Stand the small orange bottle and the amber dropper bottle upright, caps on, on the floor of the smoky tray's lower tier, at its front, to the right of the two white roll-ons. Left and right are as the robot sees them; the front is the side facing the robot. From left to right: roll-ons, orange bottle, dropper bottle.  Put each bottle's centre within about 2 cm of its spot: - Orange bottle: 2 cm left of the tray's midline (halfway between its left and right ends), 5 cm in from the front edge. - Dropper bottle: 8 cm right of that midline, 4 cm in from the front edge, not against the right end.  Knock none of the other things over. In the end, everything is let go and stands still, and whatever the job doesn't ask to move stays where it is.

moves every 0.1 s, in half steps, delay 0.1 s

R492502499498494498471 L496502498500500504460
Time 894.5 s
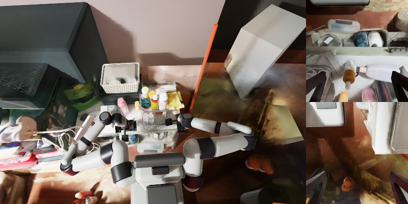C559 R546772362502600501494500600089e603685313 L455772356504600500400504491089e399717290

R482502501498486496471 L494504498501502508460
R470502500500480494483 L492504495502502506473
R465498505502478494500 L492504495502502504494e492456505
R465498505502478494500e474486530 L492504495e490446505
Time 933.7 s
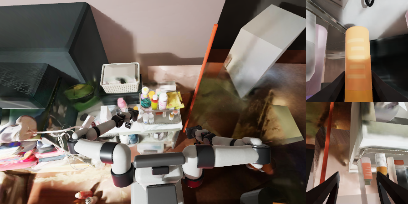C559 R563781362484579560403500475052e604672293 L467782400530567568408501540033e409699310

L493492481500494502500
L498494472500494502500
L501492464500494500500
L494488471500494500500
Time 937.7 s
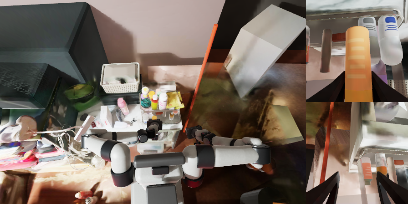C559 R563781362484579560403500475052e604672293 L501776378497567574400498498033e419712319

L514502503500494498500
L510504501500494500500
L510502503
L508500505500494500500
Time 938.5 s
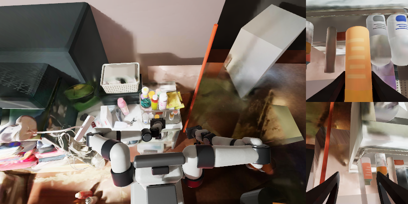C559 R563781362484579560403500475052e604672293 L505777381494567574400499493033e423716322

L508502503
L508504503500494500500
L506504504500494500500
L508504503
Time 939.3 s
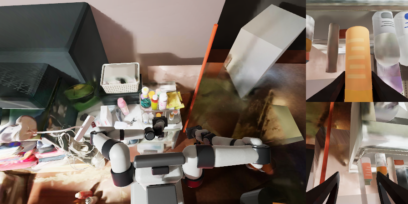C559 R563781362484579560403500475052e604672293 L508777384492566574401500489033e427718325

L496506494
L496506494
L498504496
hold
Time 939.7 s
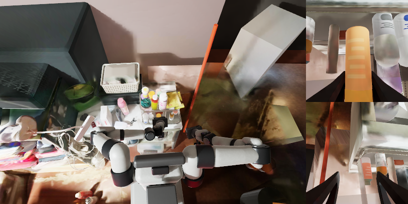C559 R563781362484579560403500475052e604672293 L508777383491567574401499489033e427718325

hold
hold
L506506506498498500500
L509512515498496498500
L510514523500494498500
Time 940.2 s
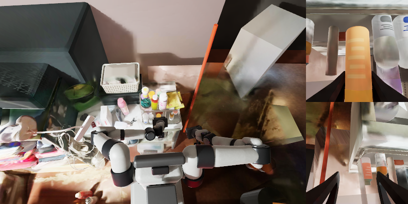C559 R563781362484579560403500475052e604672293 L508779383490567573401499488033e428718325

L510512527500492498500
L512510525500492498500
L511508519
L507508519500496498500
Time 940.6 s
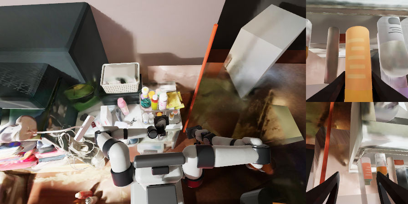C559 R563781362484579560403500475052e604672293 L510782387487568572401499483033e431721327

L500510520
L503510518500496498500
L503510516
L505508514e511498509
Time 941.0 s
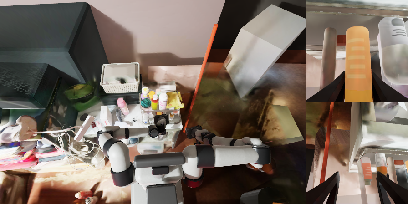C559 R563781362484579560403500475052e604672293 L509785391484568572402498480033e434723328

L503506514500498498500e509496509
L503500512
L508502507
L504506506
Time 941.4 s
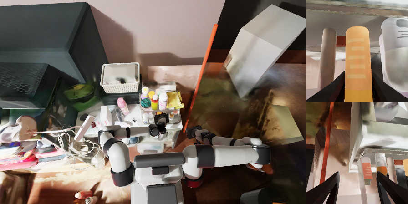C559 R563781362484579560403500475052e604672293 L509786393483568571402498478033e435723329

L501508508
L504508506
L506506506
L505506508
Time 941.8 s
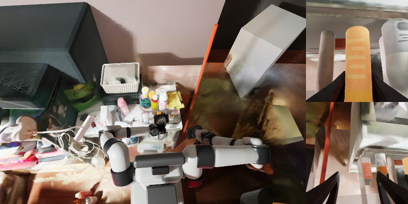C559 R563781362484579560403500475052e604672293 L509788393483568571402498478033e436724329

L503506508
L501502508
L504502506
L505504508
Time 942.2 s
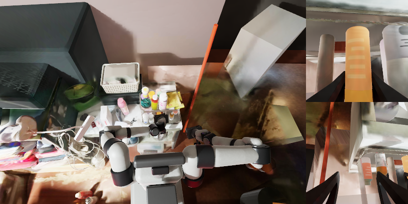C559 R563781362484579560403500475052e604672293 L509789394483568571402498478033e436724329

L504506506
L506504506
L504504506
L504504504
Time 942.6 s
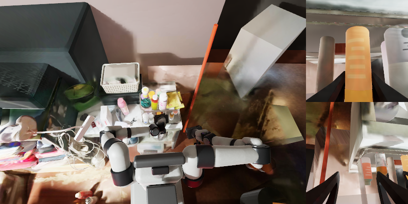C559 R563781362484579560403500475052e604672293 L509790395483568571402498479033e437725329

hold
hold
hold
L500502502500500498514
L500502500500500500514
